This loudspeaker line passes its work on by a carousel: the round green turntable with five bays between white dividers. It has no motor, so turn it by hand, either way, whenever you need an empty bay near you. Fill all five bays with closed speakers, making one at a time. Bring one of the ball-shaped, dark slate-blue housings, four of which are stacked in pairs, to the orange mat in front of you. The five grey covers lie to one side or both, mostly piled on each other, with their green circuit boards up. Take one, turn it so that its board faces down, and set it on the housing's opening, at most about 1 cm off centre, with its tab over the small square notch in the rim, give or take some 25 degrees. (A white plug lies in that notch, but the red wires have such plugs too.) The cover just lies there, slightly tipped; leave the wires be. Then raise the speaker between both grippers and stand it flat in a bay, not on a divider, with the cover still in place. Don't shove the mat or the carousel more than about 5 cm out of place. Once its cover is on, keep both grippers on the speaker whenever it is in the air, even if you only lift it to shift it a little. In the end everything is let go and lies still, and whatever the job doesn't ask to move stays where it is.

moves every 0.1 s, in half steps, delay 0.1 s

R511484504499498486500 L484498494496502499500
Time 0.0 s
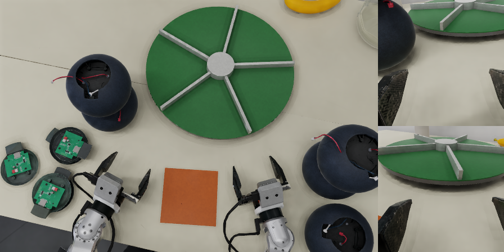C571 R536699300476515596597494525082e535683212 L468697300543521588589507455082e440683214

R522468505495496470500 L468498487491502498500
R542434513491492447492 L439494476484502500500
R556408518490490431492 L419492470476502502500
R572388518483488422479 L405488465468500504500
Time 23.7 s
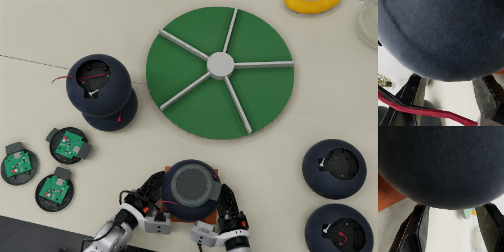C571 R518699283482533593508407535041e544677200 L486699290556533576494593464042e438683215

R468476493499488502500 L528474481500512498500
R468452493501488504500 L528452481500514498500
R468432495503486505500 L529432483501512496500
R469424499507486504500 L527424485504512493500
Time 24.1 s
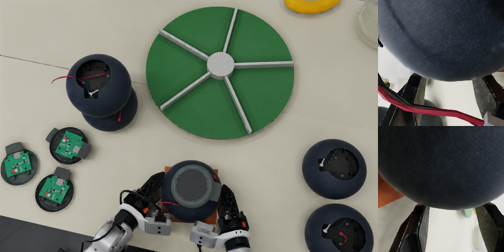C571 R518697282483537591508408538041e544677200 L486696289556537575491592461042e438683215

R467430500507486504500 L528430487504512493500
R467450502507488504500 L528450487504512493500
R469468499507488504500 L528468487504512493500
R469480499505486505500 L528480487504512493500
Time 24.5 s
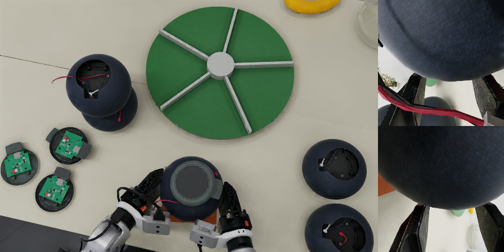C571 R518689283483537592508408538041e545676200 L486689289555537575491592461042e438683216

R469482499505486505500 L530482487504512493500
R469482499507486504500 L530482487504512493500
R467482500507488504500 L528482487505512495500
R467482500505488505500 L528482487505512495500
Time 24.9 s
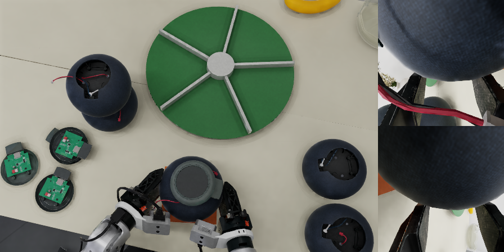C571 R518689283483537592508408538041e545676200 L486689289556537575492592461042e438683216

R467482500505488505500 L528482487505512495500
R467484500505486505500 L528484487505514495500
R467482500507486504500 L528482487505512495500
R467482500507486504500 L528482487505512495500
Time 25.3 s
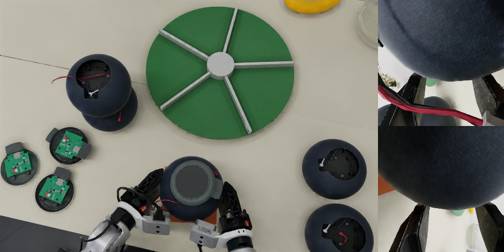C571 R518689283483537591508408539041e545676200 L486689289555537575492592461042e438683216

R467482500507486504500 L528484487504512493500
R467482500507486504500 L528484487504512493500
R471482515507486504500 L531482503506512492500
R474480531507486504500 L535480518506512492500
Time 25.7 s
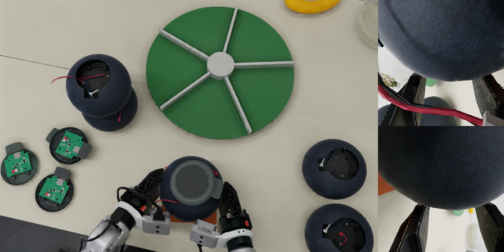C571 R518688283483536592508408538041e545676202 L486688289556537575492592461042e438683218

R480482562505486505500 L542482548505514495500
R483486582503486505500 L545486567501512496500
R487488602503486505500 L547490587501512496500
R489492608501486506500 L549492593499512496500
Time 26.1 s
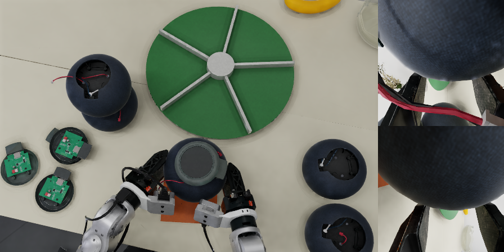C571 R521686295484534593507407536041e546677212 L489686301556534576492593464042e441684229

R489492611502486508500 L548494600499512496500
R489488611502486508500 L548490600501512496500
R490488613502486508500 L549488601503512493500
R488486614502488508500 L551486601503512493500
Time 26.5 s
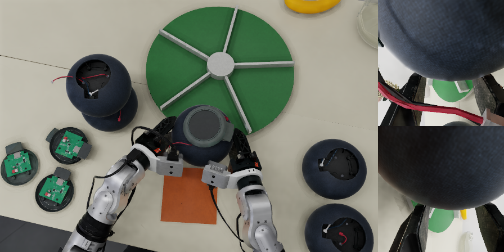C571 R525687314484535592507407537041e545674228 L493686320556536575492592462042e445681247

R485488600502488508500 L547488587503512495500
R483488584502488508500 L544488572503512495500
R475502551504488507500 L537502536503510495500
R471514525506488507500 L531514511503510493500
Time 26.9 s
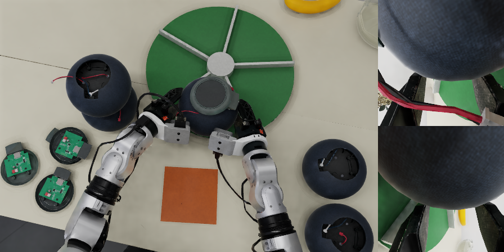C571 R528688330483537592507408538041e542668242 L496688336557536574491592462042e450672261

R467518510506488507500 L530518497504510493500
R467512510508490506500 L532512496506510492500
R467500510508490506500 L530500497507510494500
R468496505503490505500 L529496493503510497500
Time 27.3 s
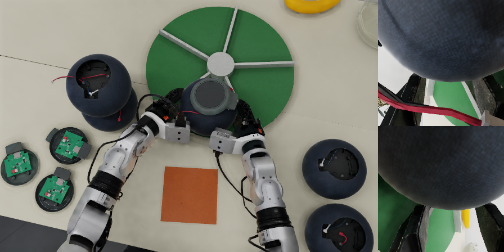C571 R528693332482534592508407536041e540667244 L496693338557534575494593463042e451671263

R488490501501490504500 L508492498500510500500
R510486500501490504500 L488488503500510500500
R518474481499490504500 L471476492500510500500
R531466466499494504500 L457464482
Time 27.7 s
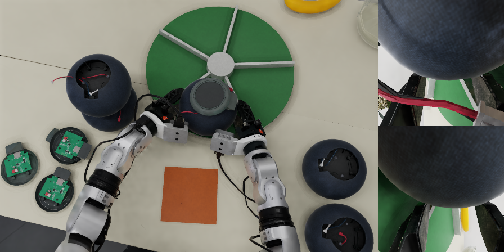C571 R528693331478534591507407536041e541667244 L495693337560534572492593463042e450670263

R531444456 L451442475
R525432457507500504500 L458430471507500496500
R511442477507500504500 L475442483507500496500
R505456497507502503500 L491456498507500496500
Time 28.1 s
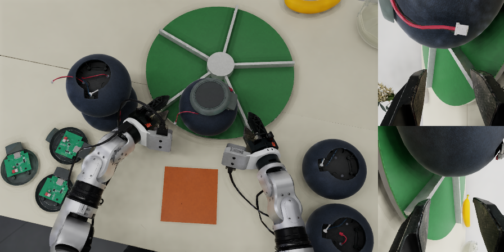C571 R533690322476536590506408538041e548669235 L488690331561535571490592462042e442674258

R504474507 L497472507
R508480508 L494480508
R508484506 L496480509
R510484506 L494484510
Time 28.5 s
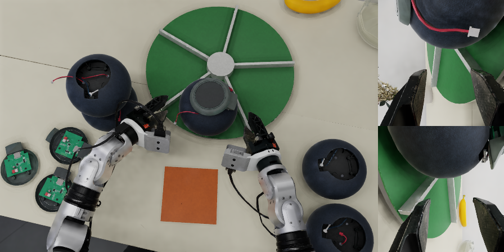C571 R532687321476534591507407537041e549669234 L487687331562534571491593464042e441674257

R508486506 L497488507
R503488505 L497494503
R503494503 L499496502
hold
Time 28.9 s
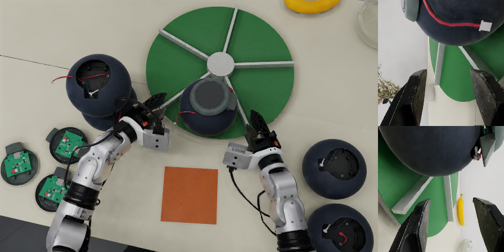C571 R533685322476533591508407536041e549668234 L487685332562533572492593464042e441674257

hold
hold
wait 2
R507508503498504499495 L478500478493498489500
R514518507495508495495 L458502454489498478500
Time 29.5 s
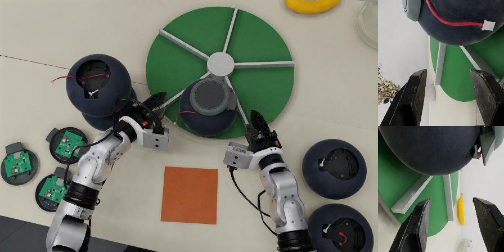C571 R534685322476533591508407536040e549668235 L486685331562533571492593464042e440674256

R526530512491514490472 L427494427479494462500
R528540514490516484474 L411484412472494451500
R532546513491518481473 L400474409462490445500
R534546513491518480486 L399470411456488445500
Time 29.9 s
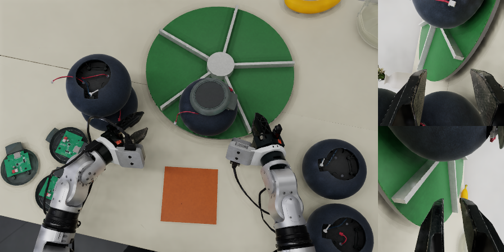C571 R538689324486538591507408539008e548668237 L473688319565532569513585449042e432678244

R526546512494512483500 L426470438466490459500
R515546511495508487500 L451478460477492473500
R505550511496502493500 L479488482491496488500
R496554511 L487498491495498495500
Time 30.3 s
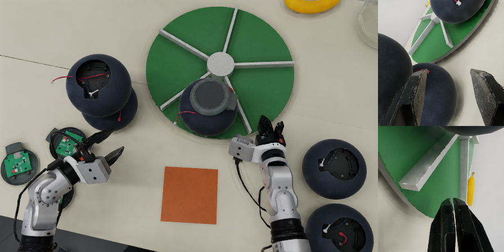C571 R543696326496541591503409541000e545668240 L461683309568529567534569436042e426678233

R495540505 L493502496
R496526499 L495506495
R488510493 L488510493492496500500
R477506489 L483512488487494499500
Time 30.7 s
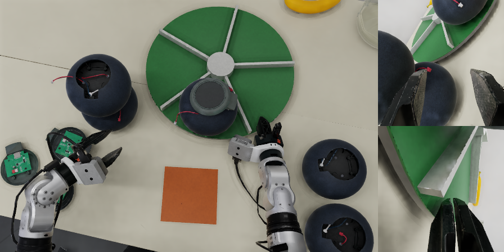C571 R543701327497542591503409542000e543668242 L460683308568529567535568435042e426677232

R456504480499492496500 L468514479476488495500
R442502473499490496500 L457516473470484495500
R416498468501484496500 L440520463457476492508
R390496469501478498500 L430522455449470492508
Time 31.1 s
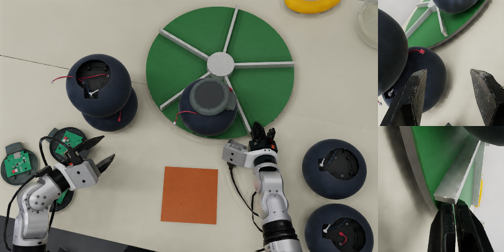C571 R539702324497543590502410543000e543671239 L455685304564537567541557429044e424676229

R365500477500472498500 L420524449442460491516
R354500483500470498500 L417524446440454492511
R351500496500468498500 L415526444440448492517
R355500506500470498500 L412526443443444493512
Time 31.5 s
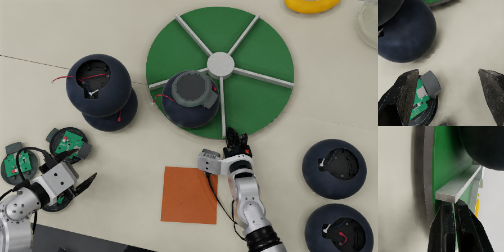C571 R521702321487543589497410543000e539674237 L442689296552556565560530426062e420673223

R363504518500472498500 L412526441446442496511
R369506527500476498500 L412526441447440500506
R385506534500478498500 L424524446455444502500
R399508534498482499500 L431522451462448503500
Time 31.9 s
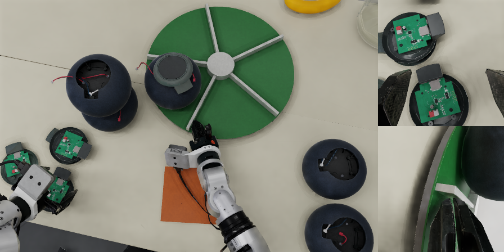C571 R500701326476543587492410542000e529671245 L428693287533575558582508443075e416669220

R426510528498488499500 L445518460470458503500
R443512520498490499500 L453514468476466504500
R473484492498494499500 L470510478486480503500
R495456468 L480506486493488504500
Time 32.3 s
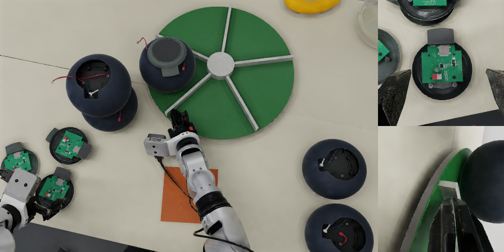C571 R489701332471544585489410542000e518664252 L421695282521584551592500461075e415667221

R542436459496504501500 L486504493497494503500
R565434462492512500500 L488504493
R609454464484522502514 L488502495
R627462464480528503507 L488502495
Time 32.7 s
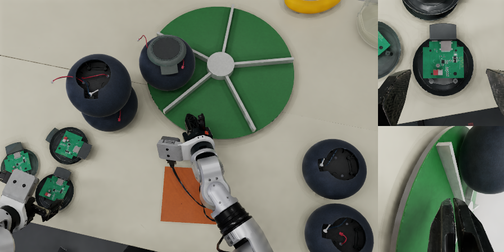C571 R501694326478550584493413549001e531669247 L420696281520584550593500463075e415667221

R639466463478532503508 L491502496
R639470461479534505500 L493502497
R638472459479538505510e552490469 L494502499
R642472458481540505507 L496500499
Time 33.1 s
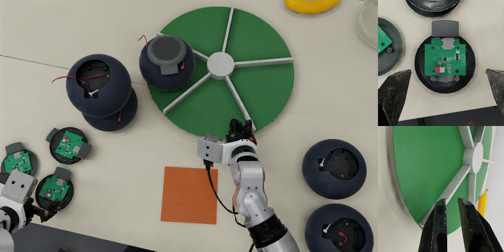C571 R527689320495561579504421561011e544668241 L419696281519585549593500464075e414666220

R646470455482542502510
R651470454483544498507
R647474451482544500506
R649476450484546500500
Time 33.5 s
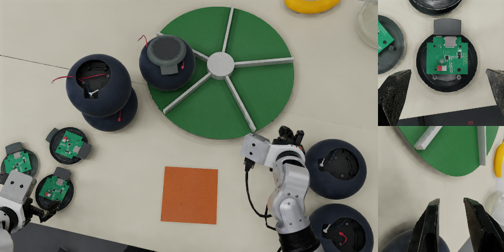C571 R554684312514569571520428566022e552663237 L419696280518585549594500465075e414666220

R650476448485548499500
R646474449487548497500
R612480459489538498500
R583488468491528498500
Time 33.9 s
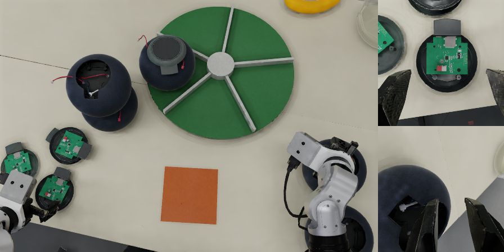C571 R578679303533574558537433564024e558657234 L419696280518585549594500465075e414666220

R543496482496516499500
R522500489498508499500
R507500496
R505500497
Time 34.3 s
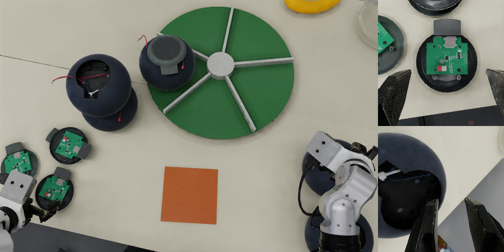C571 R585678301537576553543435562024e559655234 L419696280518585549594500465075e414666220

R505500497
R505500497
R505500497
R506500499
R504500499
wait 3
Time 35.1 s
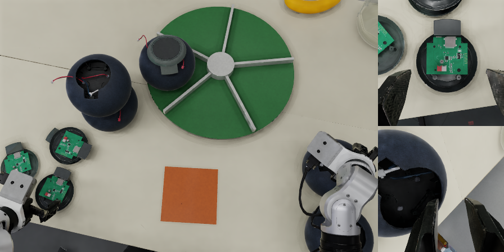C571 R586679300538576553543435562024e559655234 L419696280518585549594500465075e414666220

R503510505 L503512505
R507520511500504500500 L505524511499502502500
R510536516 L506540517
R511546520498506500500 L508552517494500501500
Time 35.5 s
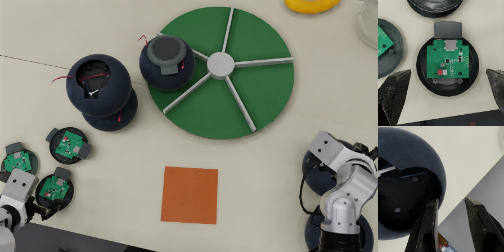C571 R587680301539576553544435561024e558655235 L419698282518585550593502464075e415667221

R513548520498506500500 L510554518
R511546520498508500500 L510552518494500499500
R507532511 L506536509
R501518506 L505520503
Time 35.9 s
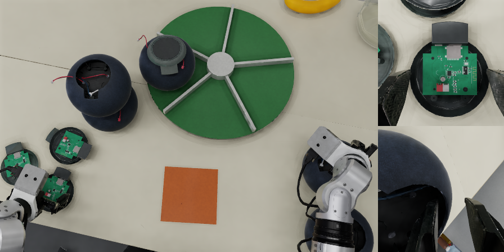C571 R589687304541576551548435559024e555656239 L420705285517586548593501464075e417670224

R499506502498498499475 L504508499498502500464
R495504503498498499475 L504506499500500500464
R495500505500496498488 L504504499500500500477
R495500505500498498488 L502504500500500500485
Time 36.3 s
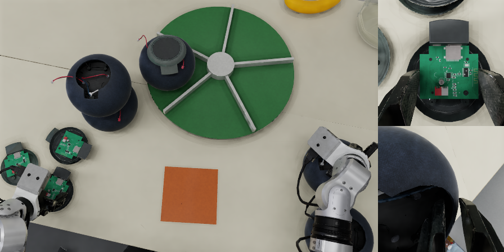C571 R590689304541577549548436560012e555656240 L421707285517587547593501463056e417670224

R495500505502498500488 L502504500500500498485
R495500505 L502504500500500498485
R495484505 L502484500
R497468503 L502466500
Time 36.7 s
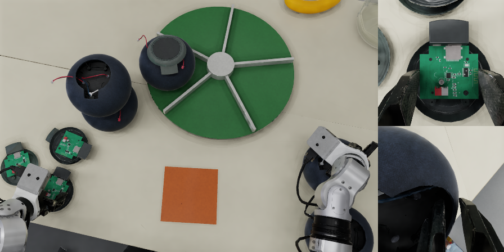C571 R590689304542576549547435560012e555656240 L421707285517587547593501463056e417670224

R496454501 L504452499
R502442501 L504448501
R506454501 L504466501
R508472500 L504482501
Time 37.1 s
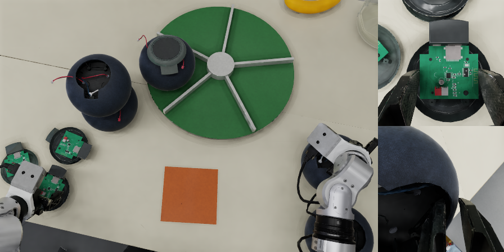C571 R588684305540577549548437561011e555655240 L420700285516587547593502464056e415668226

R508484500 L504494501
R508484500 L504494501
R508484500 L502494501
R508484500 L502494501
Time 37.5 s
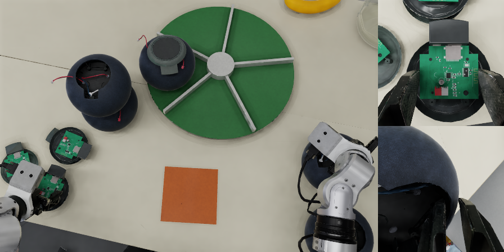C571 R588683305540577549548437561011e556654240 L420699285517587547593501464056e414667226

R506486501 L502496501
R504490501
R502494500
hold
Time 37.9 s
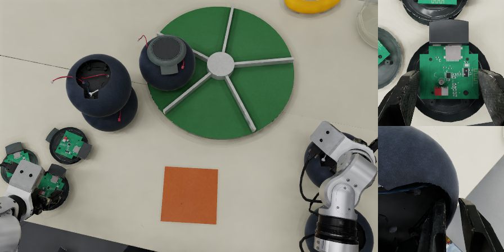C571 R589681305541576550547436560011e556654240 L421699285518587547593501464056e414667226

hold
hold
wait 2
R477502499494486499490 L506490499504506501490
R453502501487474499490 L513480495509512502490
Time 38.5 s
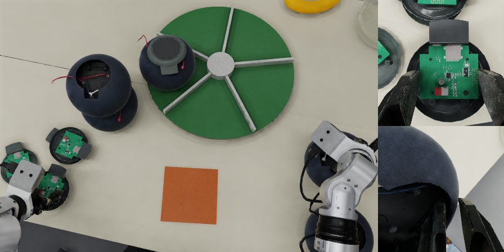C571 R589681305541576550547435560011e556654240 L421698285518586547593501463056e414667226

R418502501481452498490 L521470493515520505490
R391508501477438499490 L528464495519526504490
R379510494475430500490 L530466497522528505490
R372512489478428501490 L533468498522528505490
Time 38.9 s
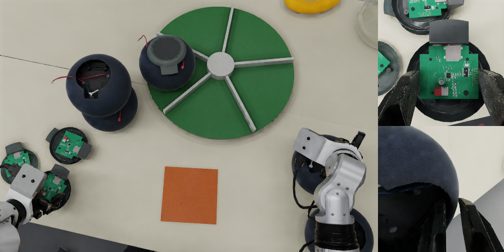C571 R577680305529581551527442577011e557654237 L424693284521583552588507453056e414666223

R373512483480426501490 L533474500522526505490
R374510479480426503490 L531478503520524506490
R375510476482426502490 L530482505518522506490
R374510472484426504490e504486501 L528486506518522508490
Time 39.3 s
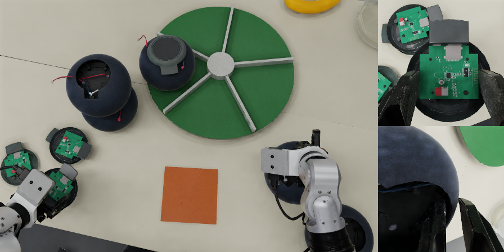C571 R556681302508587549491451587011e558654236 L430689284528577558580516441056e414666219

R376506470489426505490e505482503 L526490506518520508490
R372508465489424505490 L526492506516520508490
R368512462490424509490 L529492508516520508490
R371508461492424508490 L529494508516520508490
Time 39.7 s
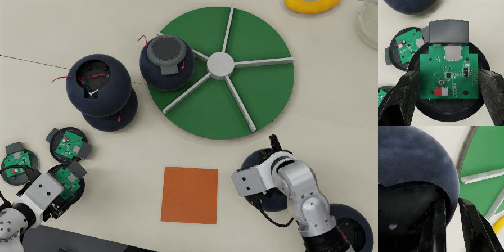C571 R537682298488589543454457578011e559651237 L434686286532572562571526434056e415667218

R373504458494424510490 L529496508519520510490
R375502458496424509490e483490531 L529498508519520510490
R372502454497424513490e477490534 L529496508519520510490
R372504452497424513490 L529494508518520508490
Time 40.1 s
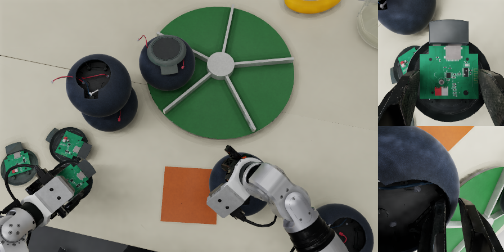C571 R516682293470589533426456551010e556652241 L439685287535567566561537430056e416667216

R371506449496424517490 L530492505518518508490
R375502451500428516490 L531492503520518508490
R402506462500446516490 L525492500516514506490
R428512472499460513490 L518494500512512505490
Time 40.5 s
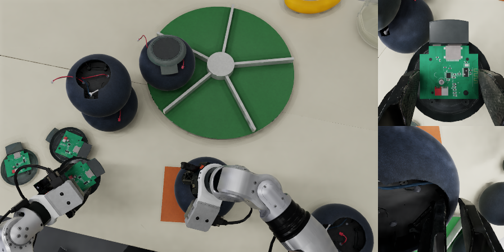C571 R495682285452586517415450514010e550652248 L444683288539561569551548428056e416667216

R466526487497480507490 L510498500507506503490
R480532494497492505490 L506502499
R489522496495498505490 L502504500
R488512495495500505490 L501504498e495494497
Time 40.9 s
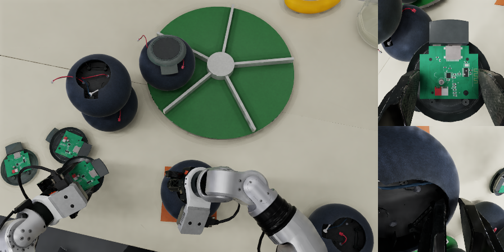C571 R490686283449585512415448503010e546653250 L445682289541559570547552429056e416667215

R488502495495498505516 L501504498e495494497
R488502495495500505516 L501504498
R488502493495498505513
R490502492495500505500
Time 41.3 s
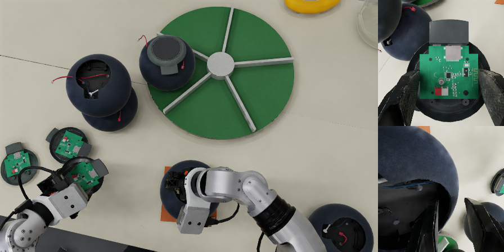C571 R489686283448585512415448503024e546654250 L445682288541559570547552429056e416667215

R492502494495500503500
R497502497
hold
R513474495
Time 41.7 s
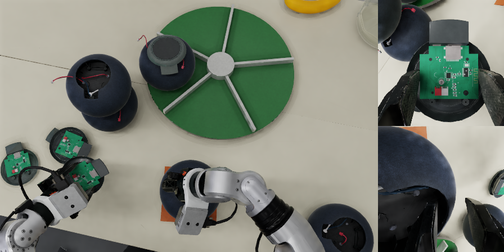C571 R488687283447584511416446504025e546654250 L445682288541558570547552429056e416667215

R525448492
R535426492500500508500 L515496501506508499490
R533422490497500515500 L529490501511514495490
R533426490493506532508 L572472499528534489490
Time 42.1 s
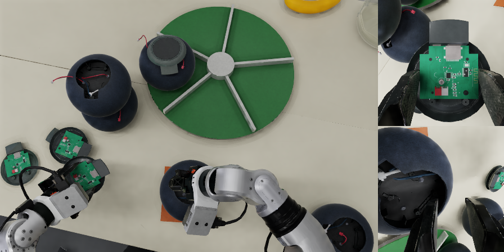C571 R493679282446583510417445506025e550651248 L447682288543557570546553429056e416667215

R529430491490508545508 L605458500543550482490
R527432492484512553517 L625446497556560476490
R525432494482512554514 L624444495559560474490
R525432494478512553520 L623444489559558472490
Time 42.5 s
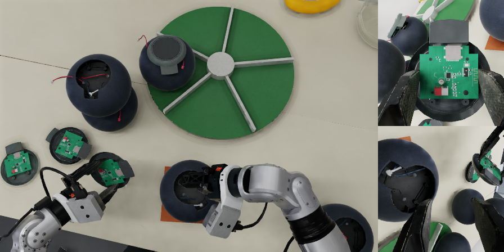C571 R499668281428569509433427515041e555649243 L463674289567533567534566433056e419671217

R527432494475510551513 L620446486559558470490
R527432494470508548509 L615448483556556466490
R527436492468506547500 L608450480553556465490
R523450493474504537500 L586460482540546470490
